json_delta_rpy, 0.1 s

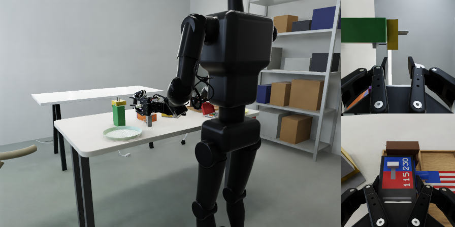R 493 -248 53, 72 -6 -69, -8 -100 0, 69. L 411 313 137, 95 30 0, 0 0 100, 39. Camera -728 878 369, 79 -57 -23, -59 -81 0

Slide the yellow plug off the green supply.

{"right": {"position": {"x": 0.0, "y": 0.3, "z": -4.5}, "grip": 0.32}, "left": {"position": {"x": 0.1, "y": -0.3, "z": 0.3}, "grip": 0.45}}
